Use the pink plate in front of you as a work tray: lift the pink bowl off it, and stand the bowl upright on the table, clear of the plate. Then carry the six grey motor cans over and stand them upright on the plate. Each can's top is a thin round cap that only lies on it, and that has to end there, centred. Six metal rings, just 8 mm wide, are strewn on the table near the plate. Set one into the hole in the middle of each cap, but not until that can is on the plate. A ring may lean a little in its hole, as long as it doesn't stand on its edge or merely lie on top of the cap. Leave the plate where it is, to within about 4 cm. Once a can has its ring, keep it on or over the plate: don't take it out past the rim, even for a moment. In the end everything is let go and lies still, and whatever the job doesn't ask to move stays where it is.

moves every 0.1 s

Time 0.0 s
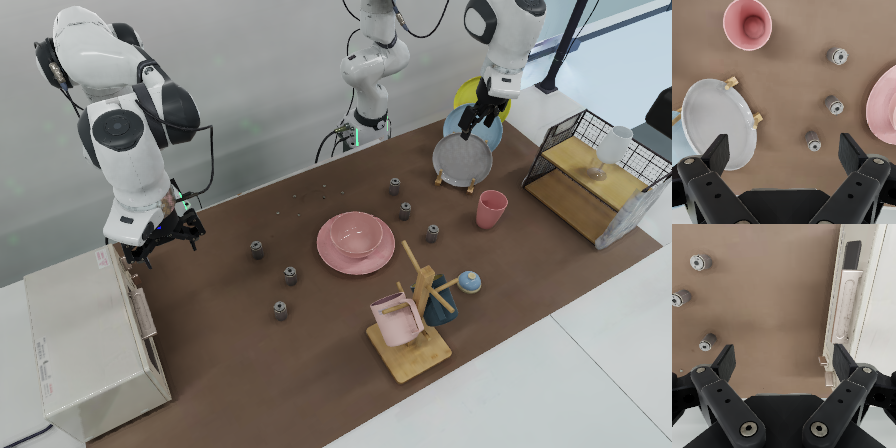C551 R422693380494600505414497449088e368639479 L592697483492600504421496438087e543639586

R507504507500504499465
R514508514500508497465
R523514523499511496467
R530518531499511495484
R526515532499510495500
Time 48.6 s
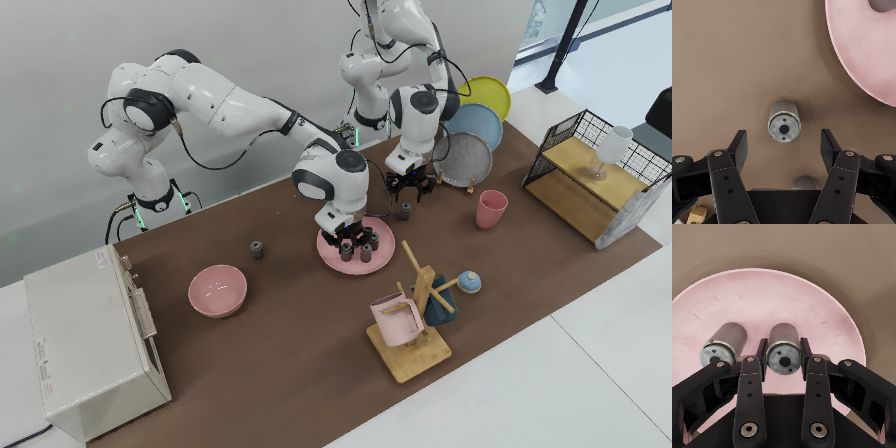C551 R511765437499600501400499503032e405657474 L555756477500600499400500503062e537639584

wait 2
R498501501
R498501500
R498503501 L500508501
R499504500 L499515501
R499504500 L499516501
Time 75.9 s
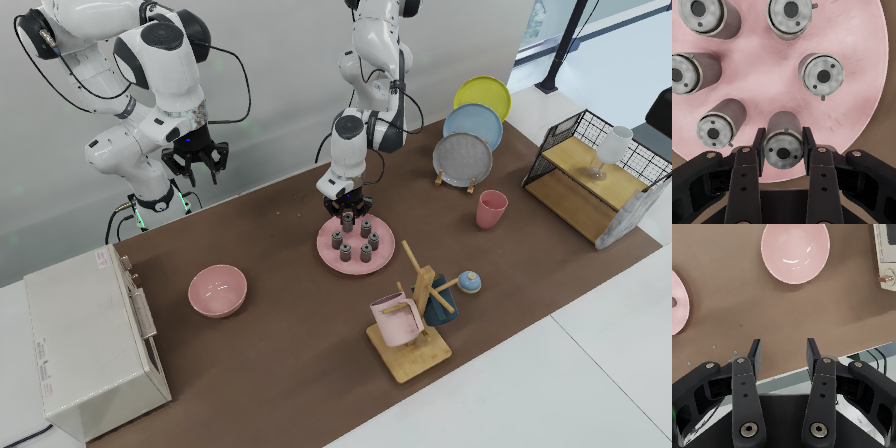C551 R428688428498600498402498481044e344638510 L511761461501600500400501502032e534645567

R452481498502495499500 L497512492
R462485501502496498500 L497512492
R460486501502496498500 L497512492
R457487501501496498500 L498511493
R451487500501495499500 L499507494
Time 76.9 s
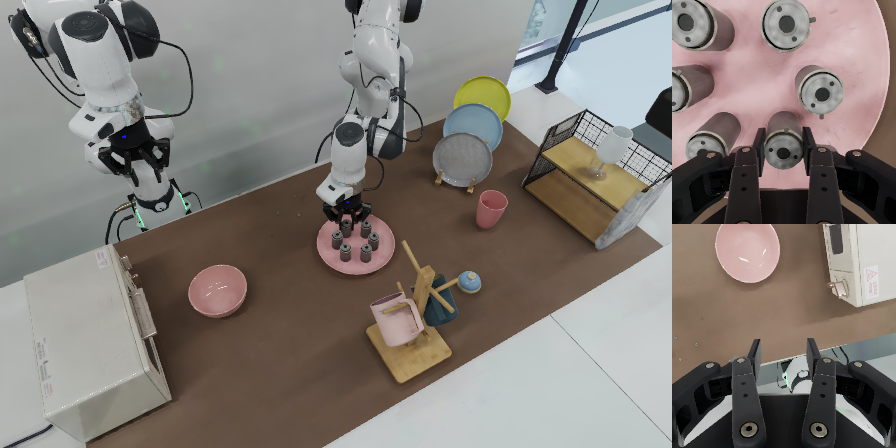C551 R400680421498600498404497473044e336641516 L510765458499600499400500502032e534646564

R460491503502496498500 L501498502
R461491503502496498500 L501499503
R460491503502495498500 L501499503
R462491503502496498500 L501499503
R467491504502496498500 L501499502
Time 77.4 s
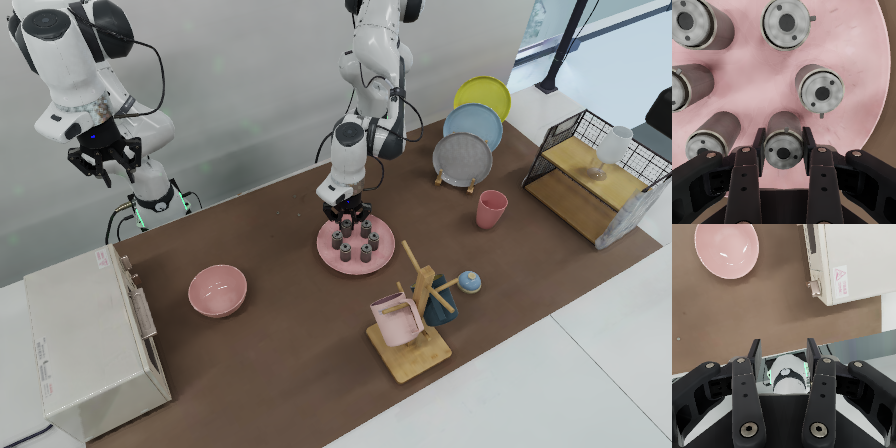C551 R388678419498600498405497470044e333642518 L510765459500600500400500502032e534646564

R473491504502496498500 L501498502
R478491505502496498500 L501498501
R481492505502497498500 L501498501
R483492505502497498500
R484493506502497498500
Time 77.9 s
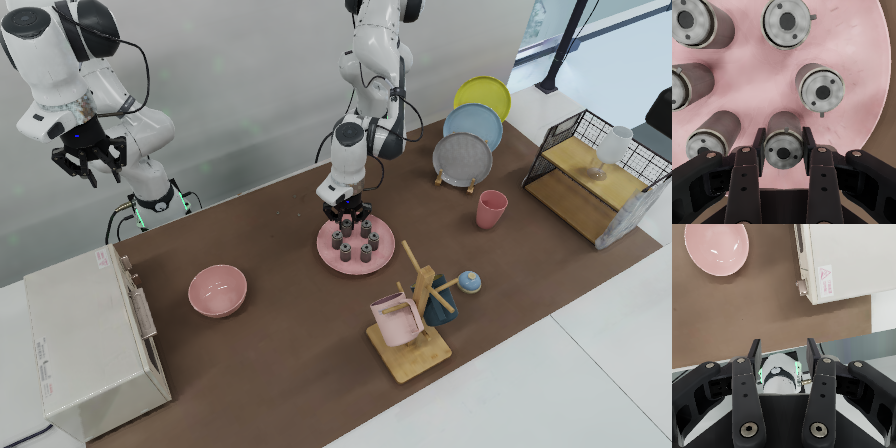C551 R382676417498600498405497468044e332643518 L510765459500600500400500502032e534646564

R484493506502497498500
R484493506502497498500
R485493506502498498500
R488494507502498497500
R491494508502498497500
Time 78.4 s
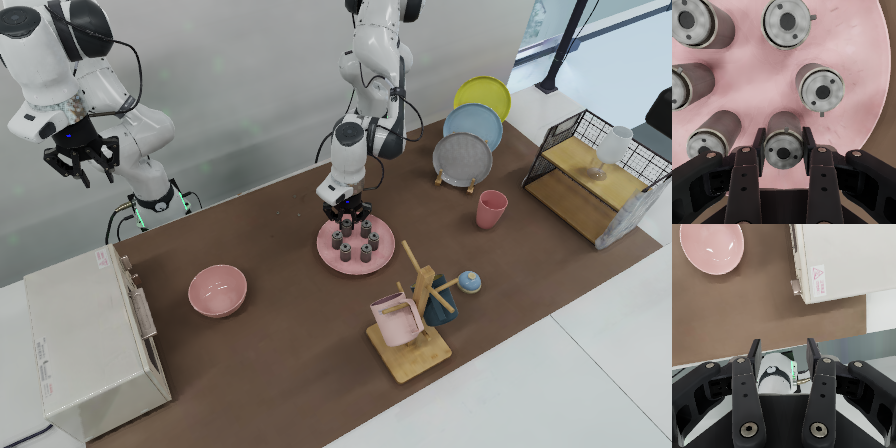C551 R379676417498600498406497467044e331643519 L511764459500600500400500502032e534646564

R493495508502498498500
R494495508502498498500
R494495508502498498500
R495496507
R497497505
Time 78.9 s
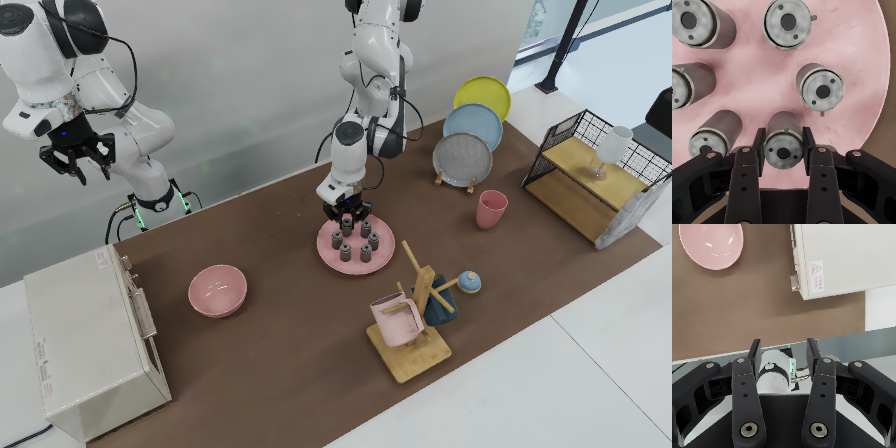C551 R377675418498600499406498465044e331643519 L511764459500600500400500502032e534646564

R500499504
R503500502
R504501501
R505502501
R505502501
R504502500
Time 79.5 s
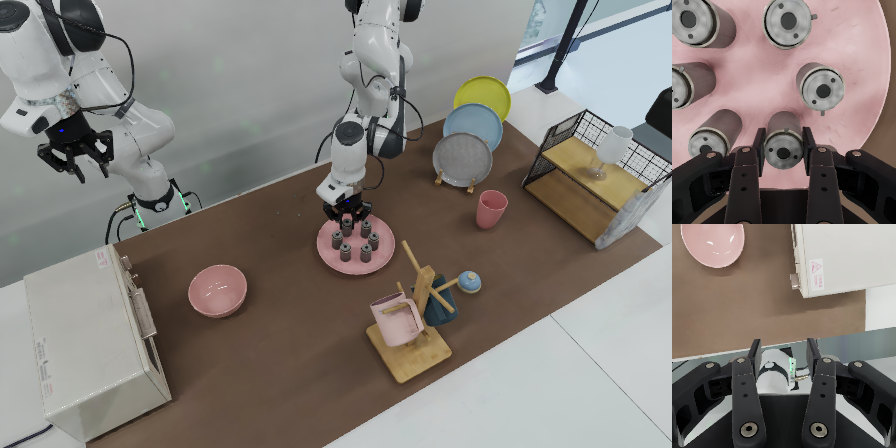C551 R376674419499600499407499464044e330644520 L511764459500600500400500502032e534646564

R503502500
R502502500
R502502500
R502501500
hold
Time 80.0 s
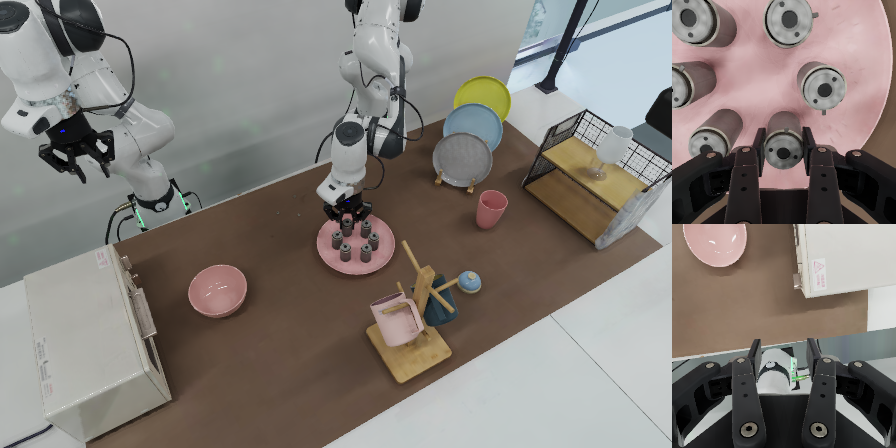C551 R377674419500600500407500464044e330644519 L511764459500600500400500502032e534646564

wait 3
L499502500
L499504500
L499504500
L499504499
L499503498499500500514
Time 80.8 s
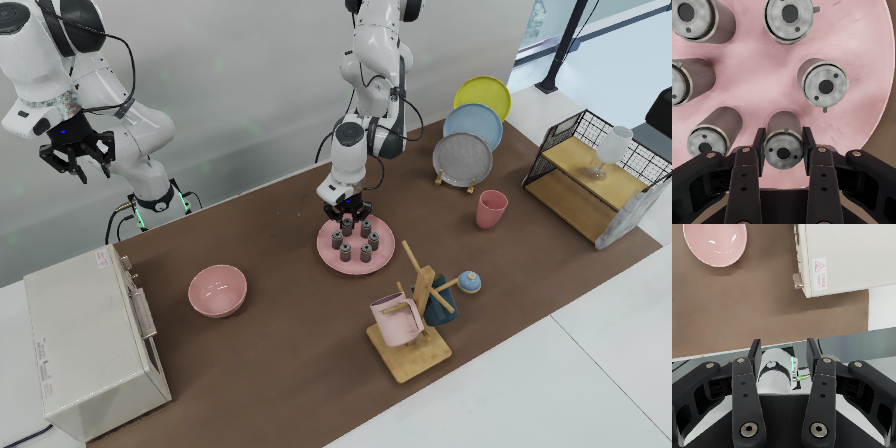C551 R377675419500600500406500465044e330644519 L511765460500600501400500502032e534646564

L499502497499500500512
L499502497499500500512
L499502497499500500506
L499502497
L499502498
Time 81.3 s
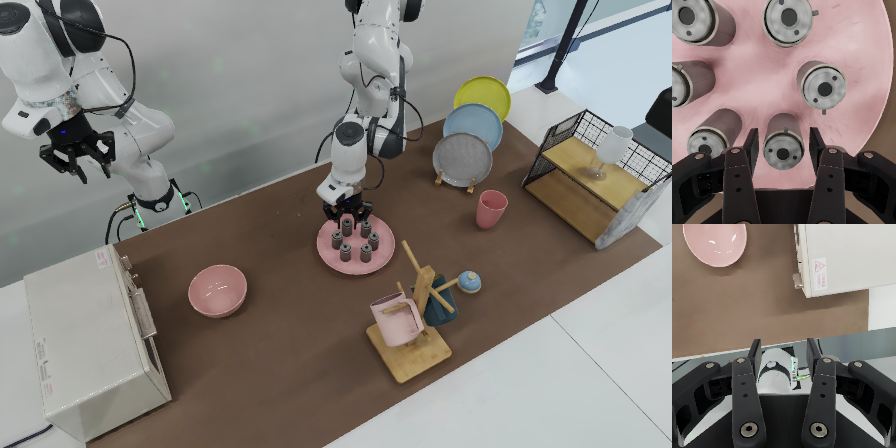C551 R377675419499600500406500465044e330644519 L511765459500600500400500502044e534646564

L499503499
L499503499
L499503499
L499502499
L499502499
L499491499
L499480499
L492466502
L486454507
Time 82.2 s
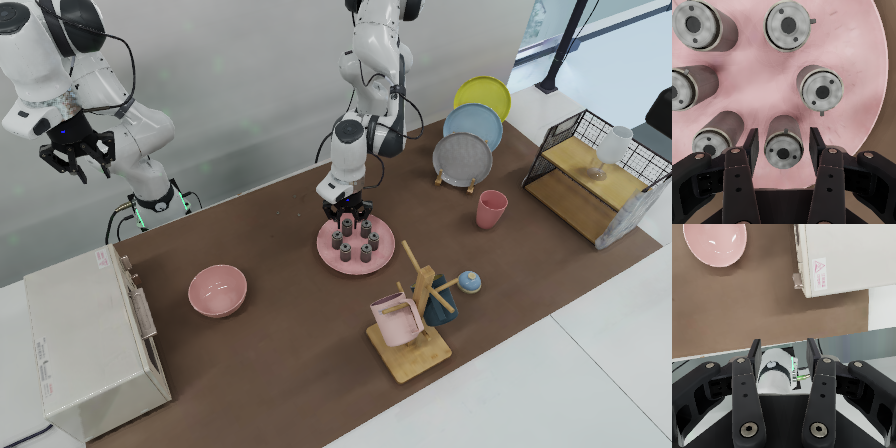C551 R377675419500600500406500465044e330644519 L511762458501600499400501503044e534646565

L473459517
L462468524
L454479529
L464489526503498502500
L466496527503498502500
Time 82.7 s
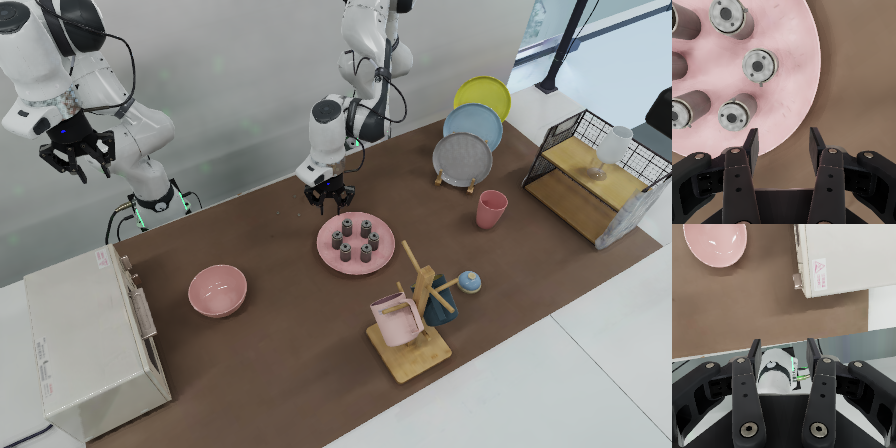C551 R377674419500600500406500465044e330644519 L498753463502600498400502505044e530643571

L467500528503498502500
L462501530502498502500
L469499525502498502500
L468504524501498502500
L471509522501497502500
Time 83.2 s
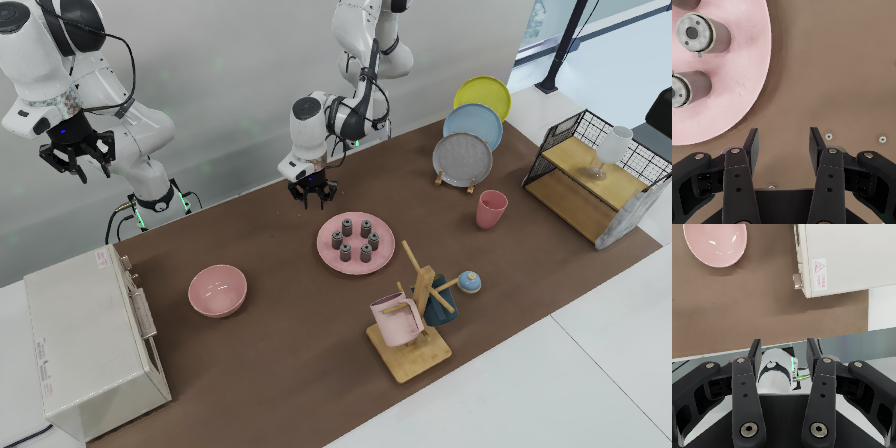C551 R377674419500600500406500465044e330644519 L486756470502600500400502505044e528643572

L472513521500497502500
L478510517501497502500
L482511514501498501481
L485510510501498501481
L486511508500498501483
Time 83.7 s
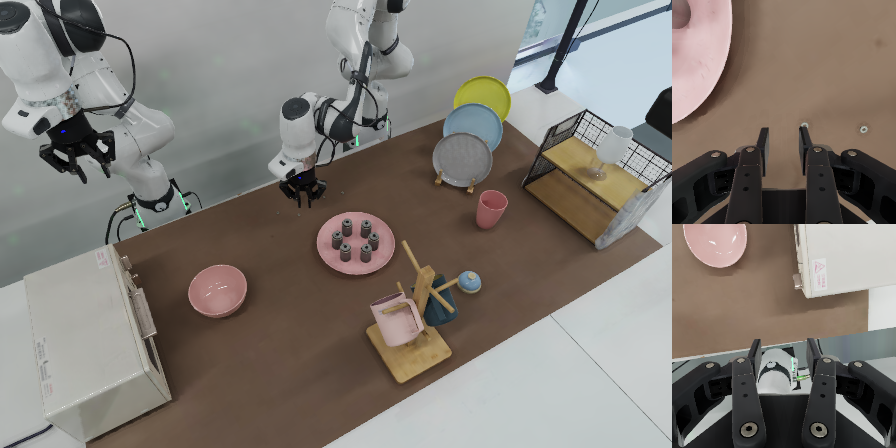C551 R377674419500600500406500465044e330644519 L479760476501600500400501504026e527643573

L487512506
L488511505
L491509503
L492508502
L492508501
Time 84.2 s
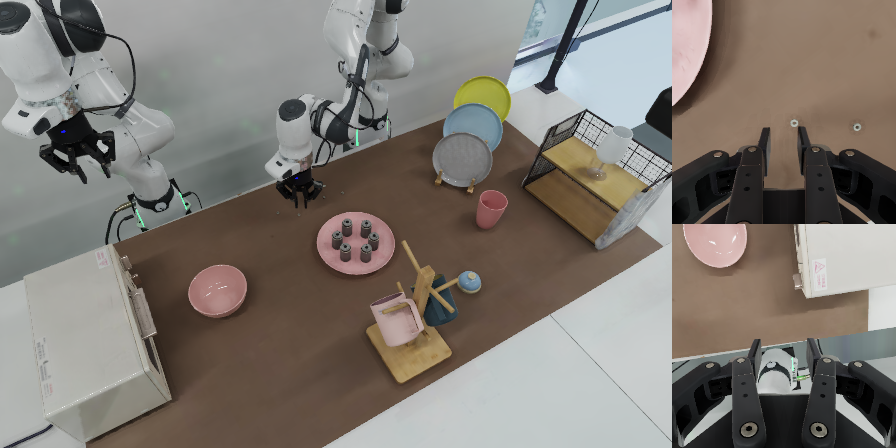C551 R377674419500600500406500465044e330644519 L476763478501600499400501504025e526643572

L491509502
L490510502
L491508502
L493506501
L495503500
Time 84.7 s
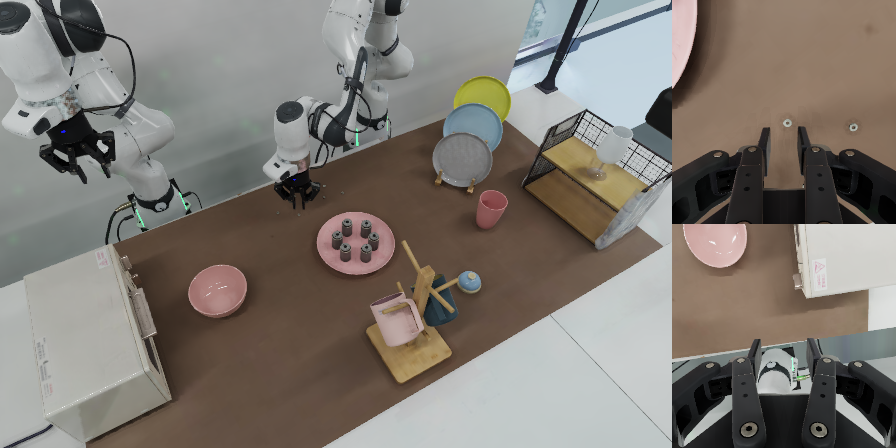C551 R377674419500600500406500465044e330644519 L475765478500600499400501504025e526643571

L496502499
L496502499
L496502499
L497502499
L498501498
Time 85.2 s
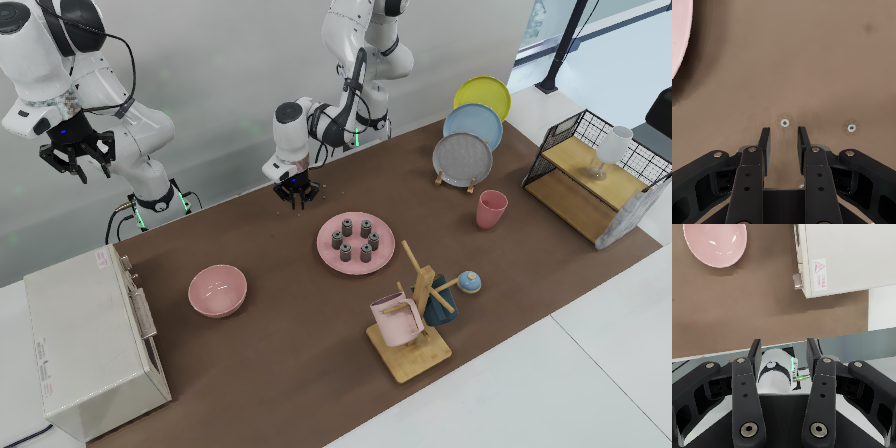C551 R377674419500600500406500465044e330644519 L474765479500600500400500503025e526644571

L499500498
L499499498
L499498498
L500498498
hold
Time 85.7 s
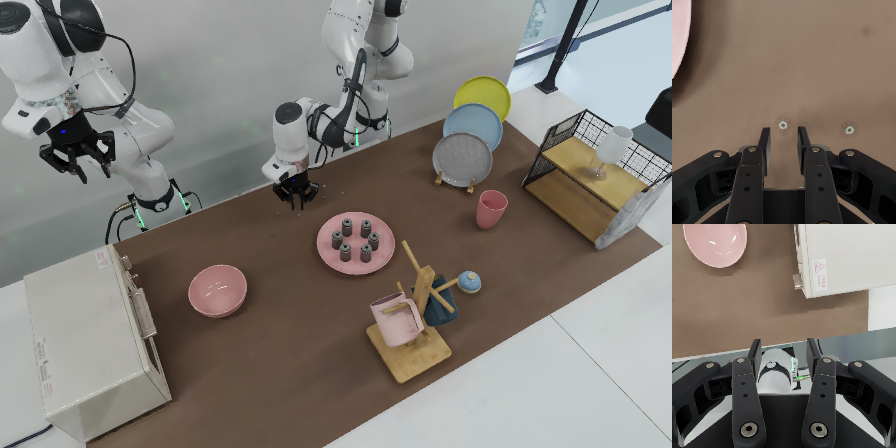C551 R377674419500600500406500465044e330644519 L473765478500600499400500502025e526644570

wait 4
L502507502
L502513502
L502517503
L501515502
L501514501
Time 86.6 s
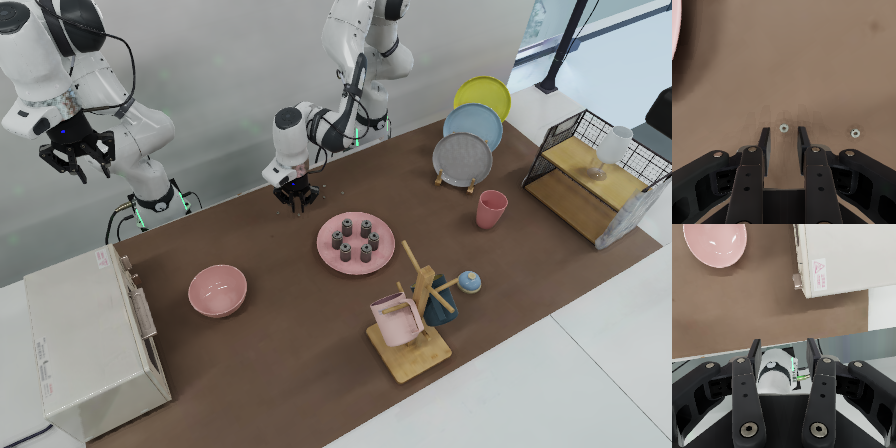C551 R377674419500600500406500465044e330644519 L474769479501600501400501503025e526645568

L501512501
L501510501
L502509501
L502509501
L502508501
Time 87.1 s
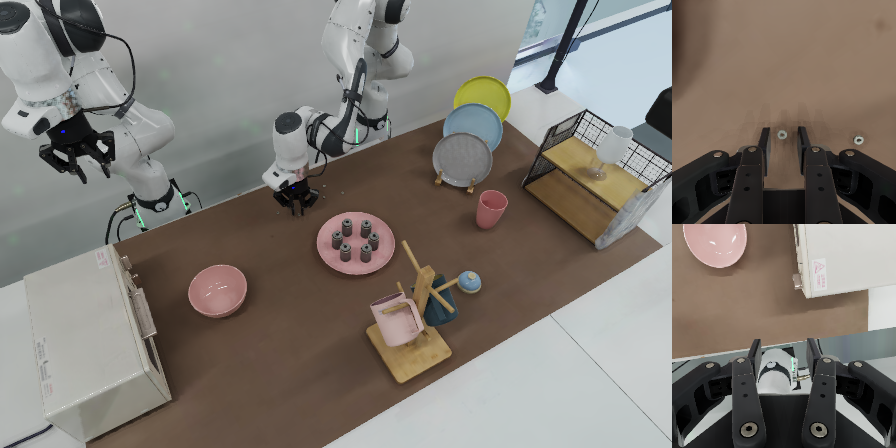C551 R377674419500600500406500465044e330644519 L473772478501600501400501503025e526646566

L503507502
L502506501
L502506500
L502505500
L502504500
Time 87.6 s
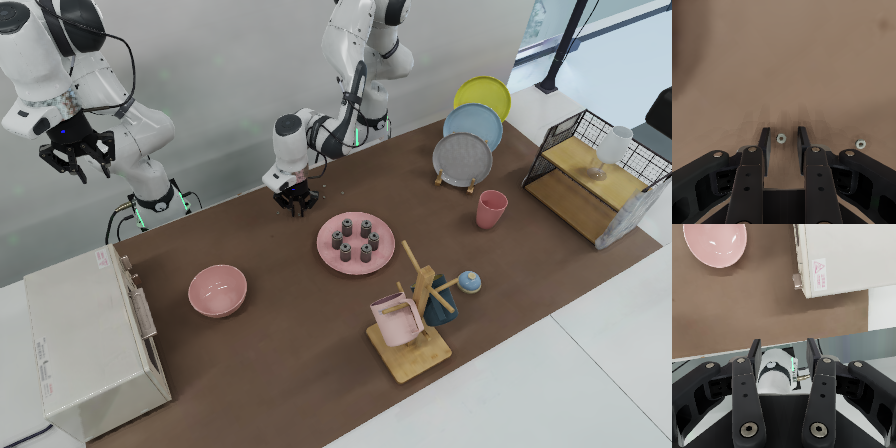C551 R377674419500600500406500465044e330644519 L473773478501600501400501503025e526646565

L502503500
L502502500
L502501501
L502501502
L502501503
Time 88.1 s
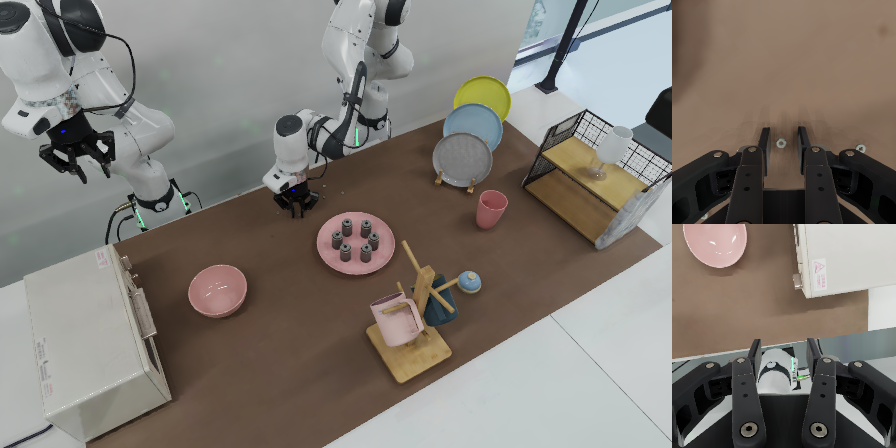C551 R377674419500600500406500465044e330644519 L473774477500600500400500503025e526646565

L503501504
L503501504
L503501504
L503501504
L503501504
